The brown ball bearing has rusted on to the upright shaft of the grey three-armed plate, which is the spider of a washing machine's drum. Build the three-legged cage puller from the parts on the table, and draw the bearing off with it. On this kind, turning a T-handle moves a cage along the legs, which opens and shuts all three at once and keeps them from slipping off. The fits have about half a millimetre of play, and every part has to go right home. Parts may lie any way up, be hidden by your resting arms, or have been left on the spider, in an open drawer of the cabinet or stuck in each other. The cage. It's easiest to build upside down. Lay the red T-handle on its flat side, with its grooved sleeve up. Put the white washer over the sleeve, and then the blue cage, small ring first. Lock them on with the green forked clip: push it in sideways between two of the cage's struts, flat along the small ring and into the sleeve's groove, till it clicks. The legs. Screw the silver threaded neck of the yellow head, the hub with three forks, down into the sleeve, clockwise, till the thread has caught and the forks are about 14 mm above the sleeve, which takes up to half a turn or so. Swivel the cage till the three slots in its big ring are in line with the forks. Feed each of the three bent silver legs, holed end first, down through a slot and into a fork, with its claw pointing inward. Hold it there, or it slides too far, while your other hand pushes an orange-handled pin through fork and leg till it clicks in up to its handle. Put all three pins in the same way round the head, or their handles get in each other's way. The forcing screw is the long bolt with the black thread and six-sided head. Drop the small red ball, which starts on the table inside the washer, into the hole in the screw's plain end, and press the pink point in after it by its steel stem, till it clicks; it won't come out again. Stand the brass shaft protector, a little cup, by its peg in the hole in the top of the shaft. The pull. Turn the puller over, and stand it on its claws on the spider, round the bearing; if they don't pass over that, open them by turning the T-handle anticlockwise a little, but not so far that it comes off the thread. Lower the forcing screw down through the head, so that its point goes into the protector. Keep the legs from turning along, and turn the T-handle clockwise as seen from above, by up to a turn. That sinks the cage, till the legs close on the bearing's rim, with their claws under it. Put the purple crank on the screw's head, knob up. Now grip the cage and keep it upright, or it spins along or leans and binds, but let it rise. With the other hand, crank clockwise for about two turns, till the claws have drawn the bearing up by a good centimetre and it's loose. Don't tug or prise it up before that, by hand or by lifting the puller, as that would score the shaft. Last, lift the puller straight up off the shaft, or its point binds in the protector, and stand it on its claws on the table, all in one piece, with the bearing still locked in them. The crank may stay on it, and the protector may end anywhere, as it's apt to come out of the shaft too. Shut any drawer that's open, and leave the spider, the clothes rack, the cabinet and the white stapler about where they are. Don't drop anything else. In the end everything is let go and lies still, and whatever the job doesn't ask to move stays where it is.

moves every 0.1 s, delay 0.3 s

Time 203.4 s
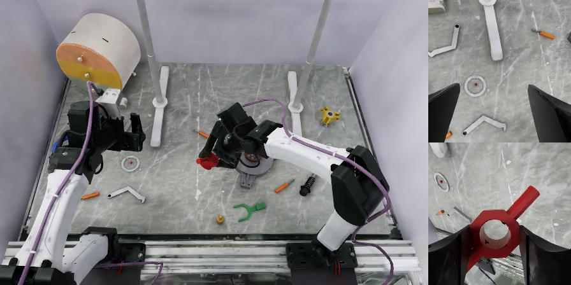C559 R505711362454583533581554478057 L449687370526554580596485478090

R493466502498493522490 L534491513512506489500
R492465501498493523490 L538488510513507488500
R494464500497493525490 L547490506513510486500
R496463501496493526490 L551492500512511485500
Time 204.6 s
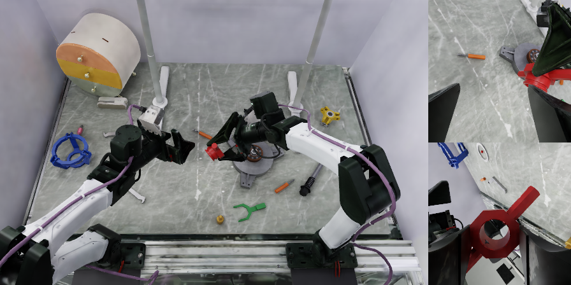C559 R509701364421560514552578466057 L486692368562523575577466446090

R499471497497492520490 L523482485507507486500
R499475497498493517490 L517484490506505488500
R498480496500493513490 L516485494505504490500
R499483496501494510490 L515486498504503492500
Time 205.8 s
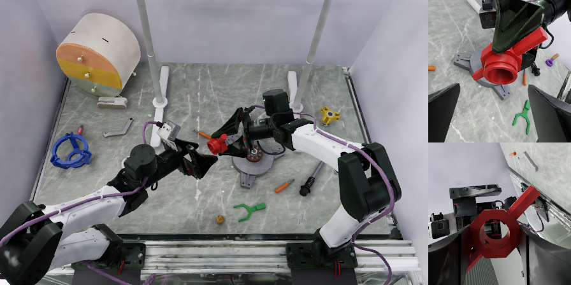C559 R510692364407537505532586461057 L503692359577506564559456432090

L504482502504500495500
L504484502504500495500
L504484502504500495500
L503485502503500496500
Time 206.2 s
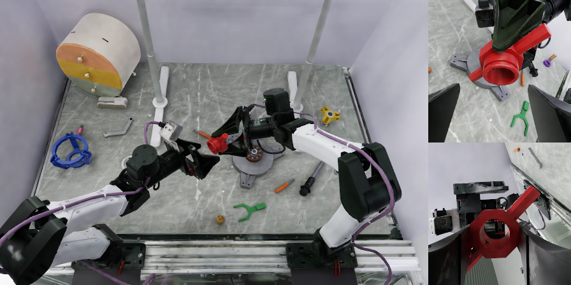C559 R510691364406534503531587462057 L505692359578505563558456432090

L502489502502500497500
L501493502
L501496501
hold
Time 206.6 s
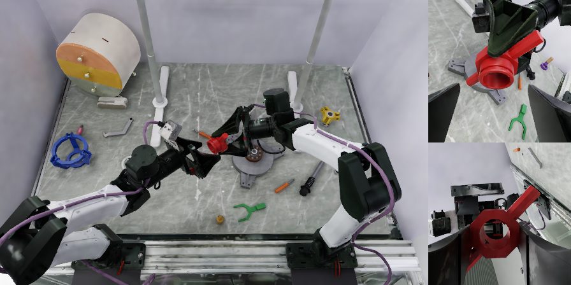C559 R510691364406534503531587462057 L505689359578501563556456430090

hold
hold
L500502500
L500502500
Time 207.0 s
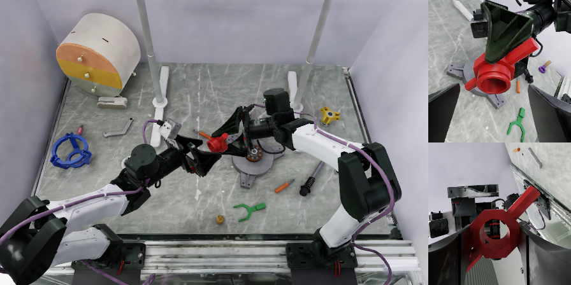C559 R510691364406534503531587462057 L506687359578499563556455430090

L500502500
L500502500
hold
hold
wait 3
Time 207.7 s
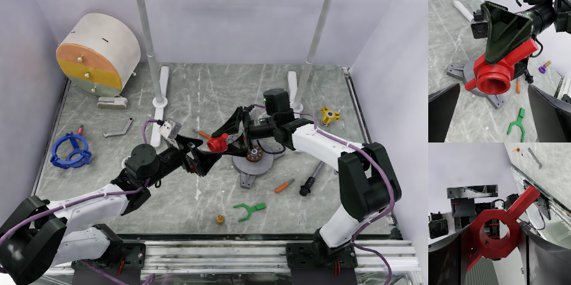C559 R510691364406535504531587462057 L506687359578499563556455430090

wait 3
L504503503500499499500
L509504507499499498500
L509503507
L509495508501499496500
L508487508503499495500
L509486508504499495500
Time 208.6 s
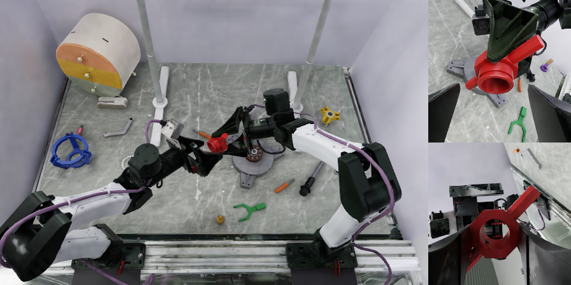C559 R510691364406535504531587462057 L507691360578502563557454431090

L507489506503499496500
L506491505503499497500
L506491506503499497500
L507491507503500497500
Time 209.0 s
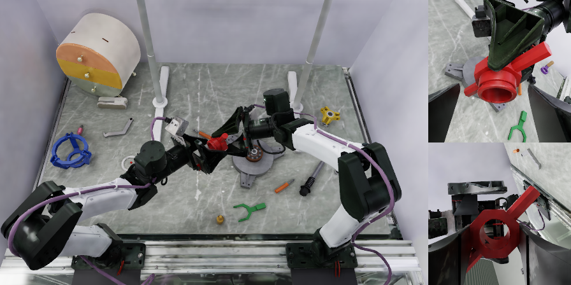C559 R510691364406535504531587462057 L510691363578501563556453432090

L507492506503500497500
L504492503502500497500
L502491501502500497500
L501491500502500497500
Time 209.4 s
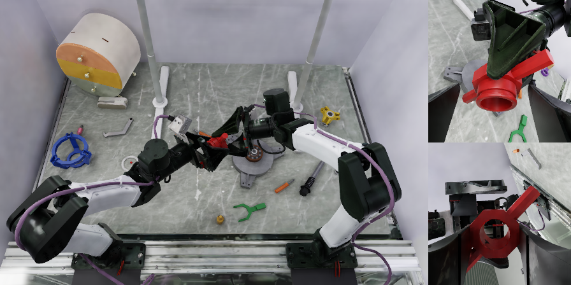C559 R510691364406535504531587462057 L512691365577501563556454432090

L501491500503500498500
L501492500502500498478
L501492500502500498478
L501493500502500498484
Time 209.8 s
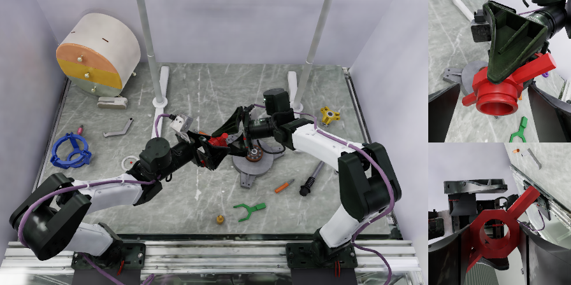C559 R510691364406535504531587462057 L512691365577501563556453432090

L500494499
L500495499
L499497500
hold
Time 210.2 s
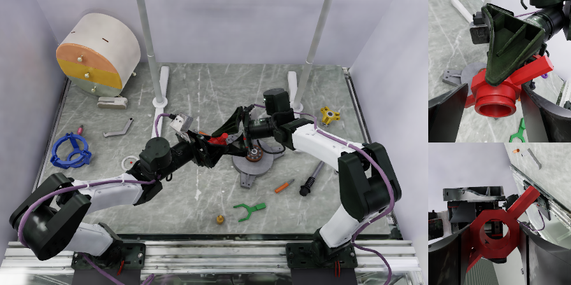C559 R510691364406535504531587462057 L512690365577499563556453431068

L499499500501499500460
L499499500500499500460
L498500500500499500460
L498500501500499500460
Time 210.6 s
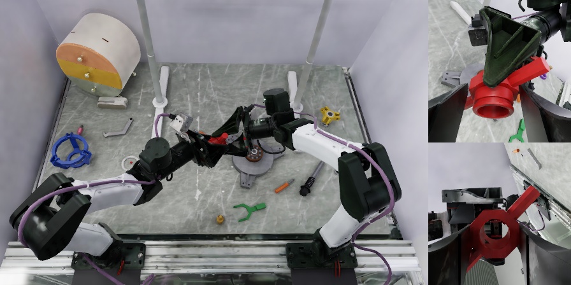C559 R510691364406535504531587462057 L513689365578498563555453431062

L498500501500499500460
L498500501
L498500501
L498500501
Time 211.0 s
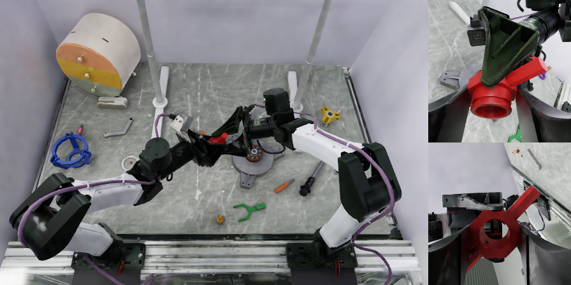C559 R509691364407535504531587462057 L513689365578498563555453431056

hold
L498500501
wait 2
R501500499500499500514
R501500499500499500514
R501500499500499500513
L501502498
R501502500 L502504497
L502504497
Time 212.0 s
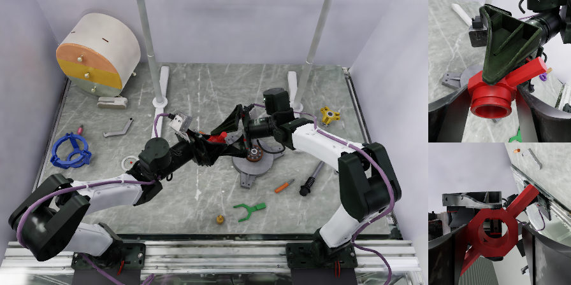C559 R509690364406535504531587462069 L512688365577497564556454431056

L502504497
L502503498
L501503498
R508498501 L501503499
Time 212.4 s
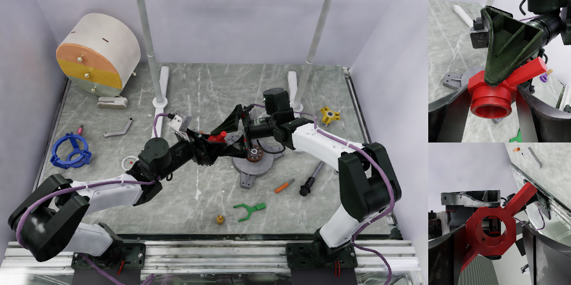C559 R509690364406535503531587462069 L512688366576497565556454432056

R515496500 L501503499
R521493500 L502502499
R523491499
R520491497
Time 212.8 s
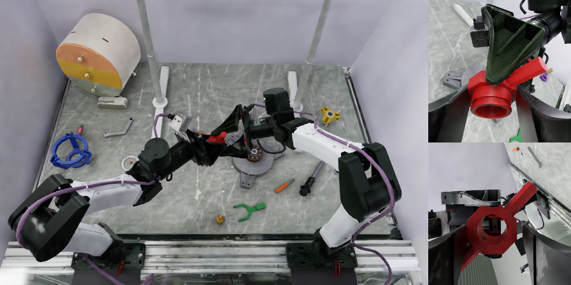C559 R510691364406535503531587462069 L512688365576498564556453432056

R516493496
R513496495
R511497495
R511496496
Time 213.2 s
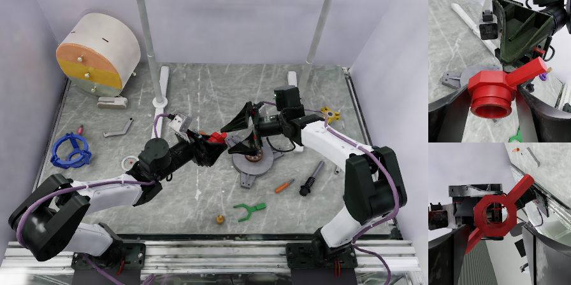C559 R517688365406535505531587463069 L512688365577498564556453431056

R510495497
R510495497
R508496497
R506498497
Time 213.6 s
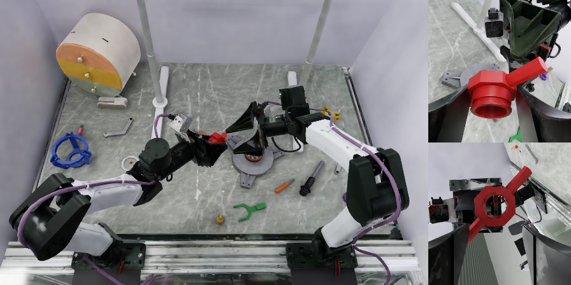C559 R520687364407535504531587462069 L512689365577498564556453431056

R503498497
R502499498
R501498498
R501498499
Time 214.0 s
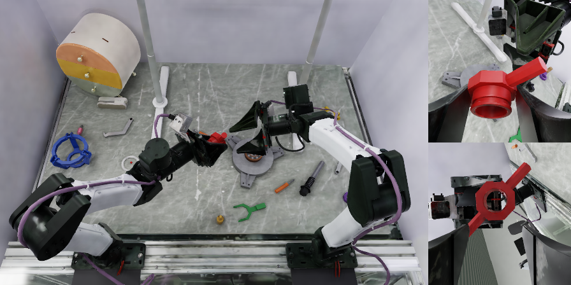C559 R522686364407535504532587463069 L512689365577498564556453431056

R501498499
hold
hold
hold
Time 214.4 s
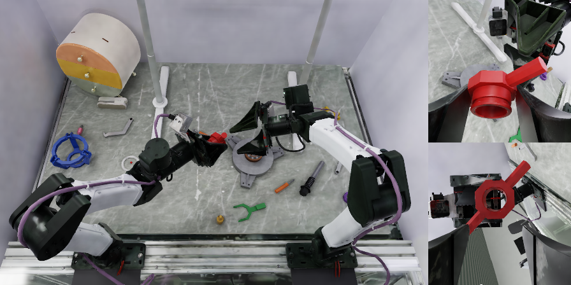C559 R522686364407535503532587462069 L512689365577498564556453431056

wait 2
L496508500495500507490
L492516499491501514490
L489524498486501520490
L486524497484502523490
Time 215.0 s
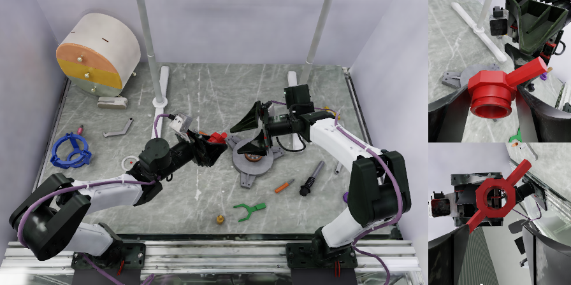C559 R522686363406535503531587462069 L512689365577498564556453431056

L484527496483502525490
L482534494481503527490
L481538491480503528490
L480539490480504529490
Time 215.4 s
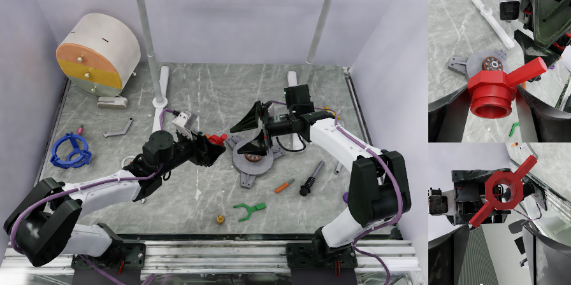C559 R522686363406535503531587462069 L511693365576516563562454436056

L479541489479504529490
L478543489478504530490
L475543487478504529490
L474540487479503529490
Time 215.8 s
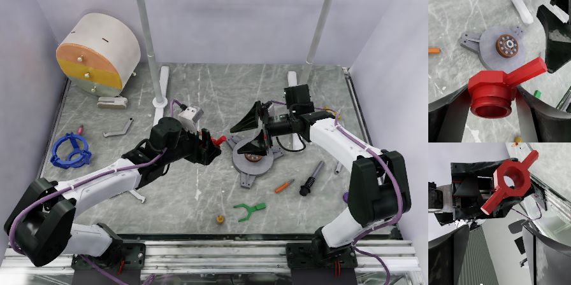C559 R522686363406535503531587462069 L508700366571541557570459442056

L473537487479503529490
L472535487480503529490
L471534487480503529490
L469533486479503530490
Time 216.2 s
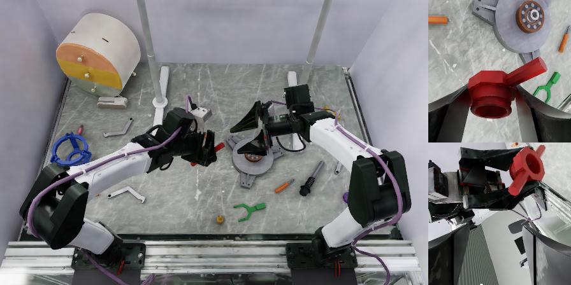C559 R522686363406535503531587462069 L505710365560566545578466447056

L468532485479503530490
L468530484479503530490
L467529482479503530490
L466527481478503530490
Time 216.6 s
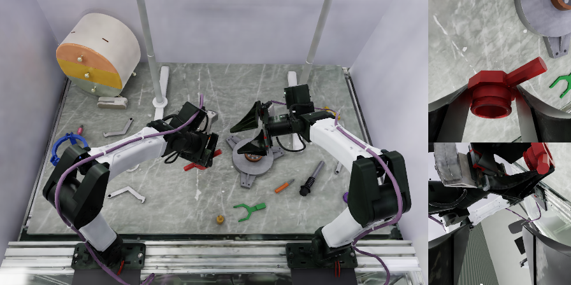C559 R522686363406535503531587462069 L501719365543585531584476451056

L466524481478503529490
L467520480479503528490
L469514480482504524490
L473505480487504518490
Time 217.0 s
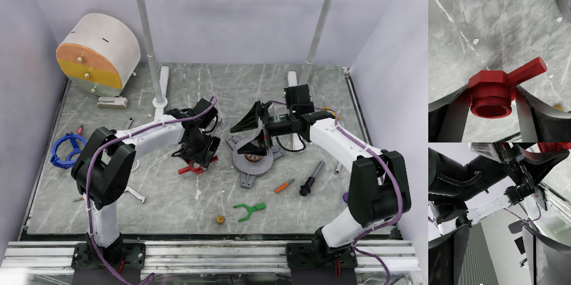C559 R522686363406535503531587462069 L497728365523596516587487453056

L476498481490503513490
L479498483493503510490
L482501486494502508490
L484504487494502507490
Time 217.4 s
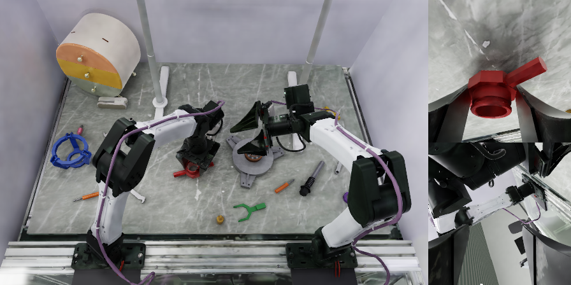C559 R522686363406535503531587462069 L493735364507600504588496453056

L484507487494502507490
L484507486494502507490
L484510486494503507490
L484511485494503507490
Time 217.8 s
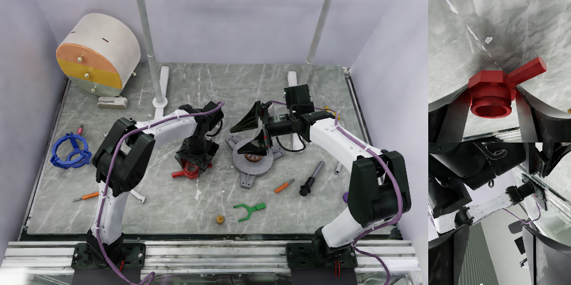C559 R522686363406535503531587462069 L493735363506600504588496453056

L484510486494503507490
L484510486494503507490
L484510486494502507490
L484510486494502507526
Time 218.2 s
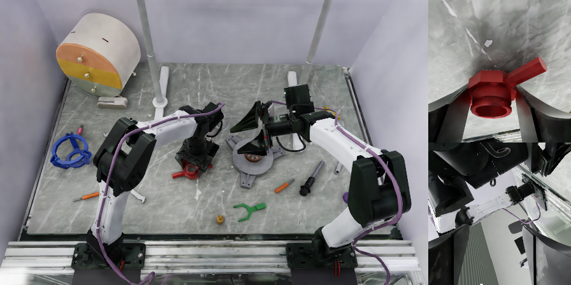C559 R522686363406535503531587462069 L493736363506600504588496453056

L484510486494503507526
L484510486494503507525
L486505487494502507500
L487505487494502506500
L487505487494501506500
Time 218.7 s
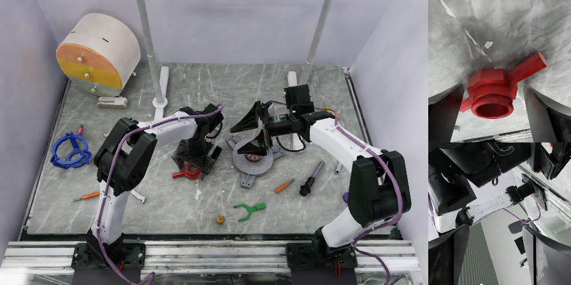C559 R522686363406535503531587462069 L492737363505600503588497452080

L486505488494501506500
L487505487494501506500
L487505487494501506500
L487505488495501506500
L487505488495501506500
L488504488495501506500
L488504488495501506500
L489504488495501505500
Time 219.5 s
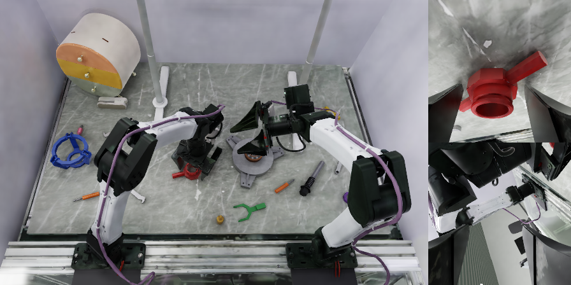C559 R522686363406535503531587462069 L492737363505600503588497452081

L489504488495500505500
L490504489495500505500
L490504488495500505500
L493500492496500503500
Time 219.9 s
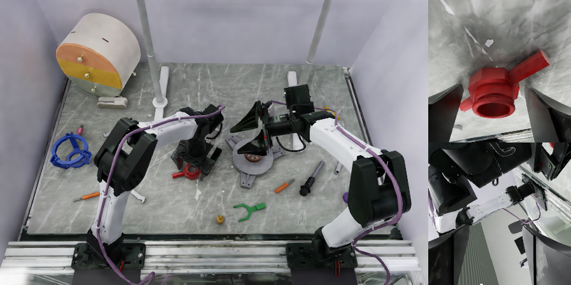C559 R522686363406535503531587462069 L491737362504600503587498451081

L495496495498500502500
L496478495
L496460495498500502500
L497460496
L499465500
L484469501
L469467503
L470467504
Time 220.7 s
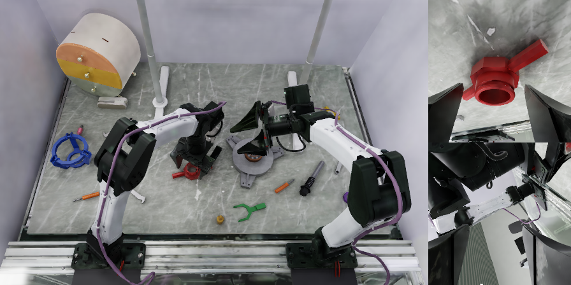C559 R522686363406535503531587462069 L491733362502600501587499451081

L463465505501501499500
L461467503
L459470502
L454472502
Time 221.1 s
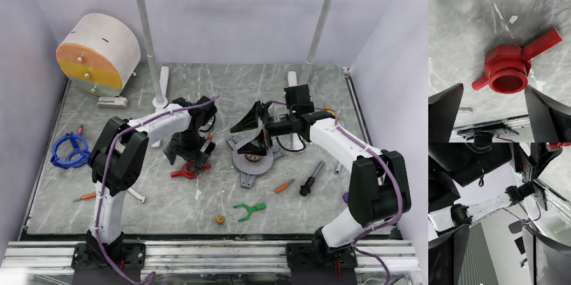C559 R522686363406535503531587462069 L485729364501600500588499452081

L453473502
L456474502500504500500
L456478502500504500500
L455481502500505500500
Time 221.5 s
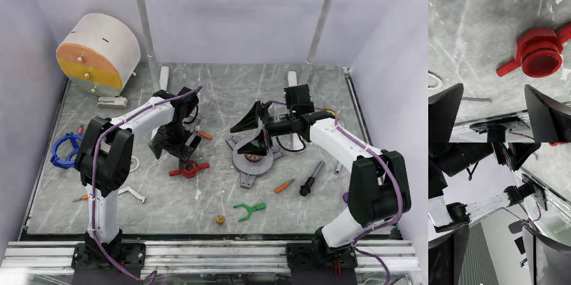C559 R522686363406535503531587462069 L473725367501600499588499452081

L456483501501504499500
L456485501501504499500
L461486502502504499500
L467488502502504499500
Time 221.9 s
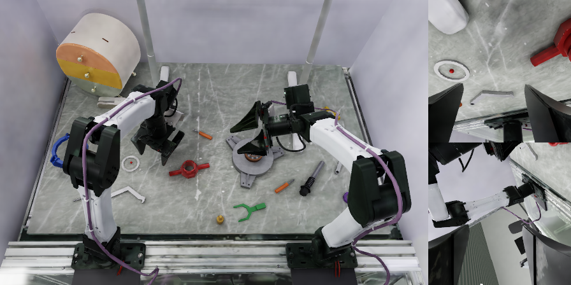C559 R522686363406535503531587462069 L459724369501600498587498452081

L474488502502504499500
L481488502503504499500
L488491502503503499500
L492494501503502499500
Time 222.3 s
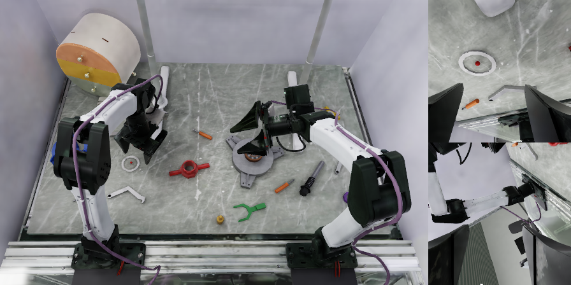C559 R522686363406535503531587462069 L447725370501600496587497451081

L494496501503501499500
L495497502503501499500
L495498502504500499500
L496498503503500499500
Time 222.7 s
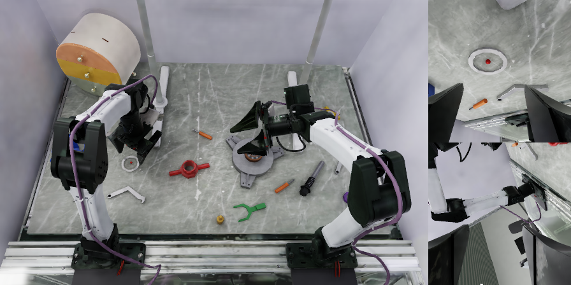C559 R522686363406535503531587462069 L443726370501600496586497449081

L496499502
L497496503503500499500
L498495502
L498494501
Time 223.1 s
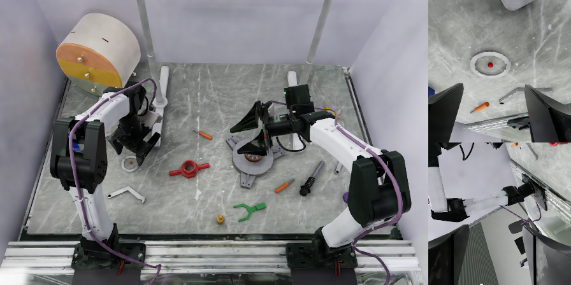C559 R522686363406535503531587462069 L442728371501600497585497448081

L499493501
L499493500
L499493500
L499493500
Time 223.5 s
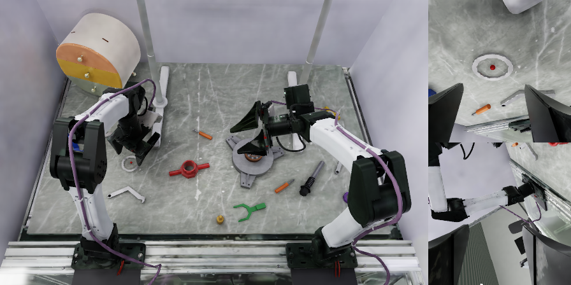C559 R522686363406535503531587462069 L441728371501600498585498448081

L499493500
L500493500
L500493500
L500494500
L500495499
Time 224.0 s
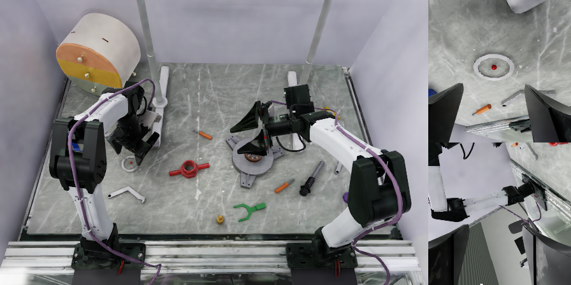C559 R522686363406535503531587462069 L441728371501600498585498448081

L500498499
hold
hold
hold
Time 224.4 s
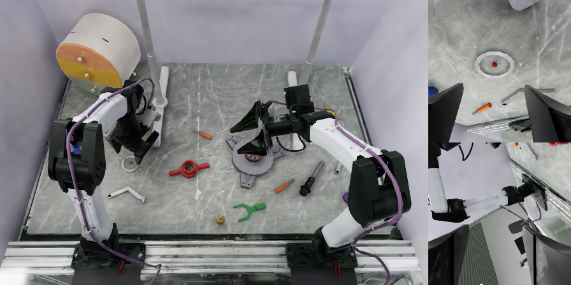C559 R522686363406535503531587462069 L441727371501600499585498448081

hold
L500509502
L500516502500498500500
L499519502
L499523502
L499525501
L500525502
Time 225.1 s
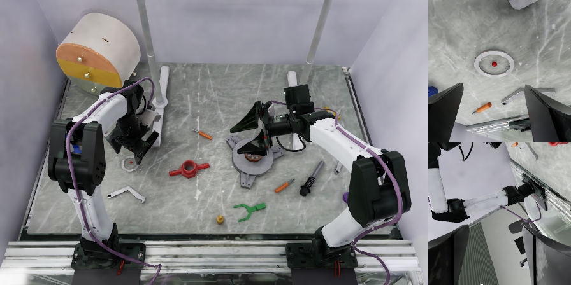C559 R522686364406535503531587462069 L441727371501600499585498448081

L500526501
L500525501
L500524500
L500524500
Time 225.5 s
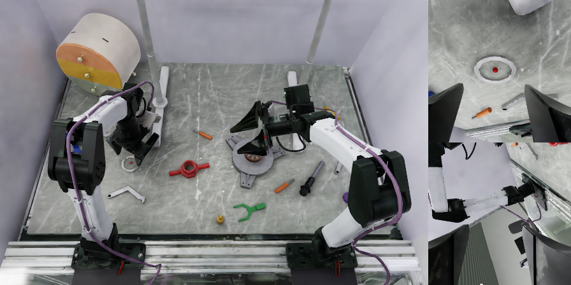C559 R522686364406535503531587462069 L441730371502600500586499448081

L500522499
L500520499
L500517499
L500516499498498501488
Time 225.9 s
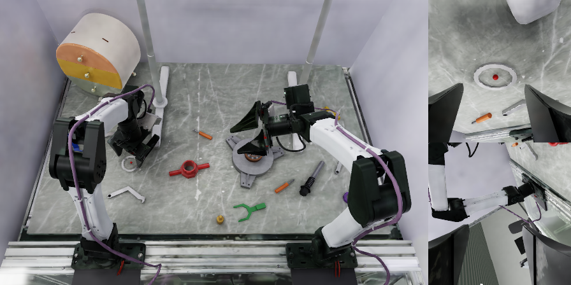C559 R522686364406535503531587462069 L441733372502600501586499448081

L500515498498498501488
L500515498498499501491
L500513498
L501508499
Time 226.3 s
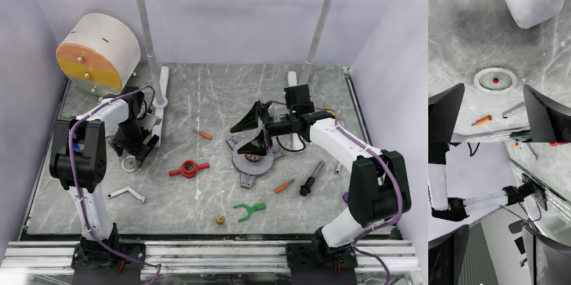C559 R522686364406535503531587462069 L441734372502600501586499448074

L501503501
hold
hold
L501501500500500500460
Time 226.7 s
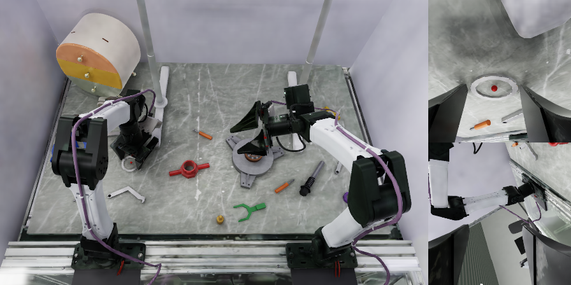C559 R522686364406535503531587462069 L441737371501600499586498449069

L500501500500500500460
L500501500500500500460
L500501500500500499460
L500501500500500499460
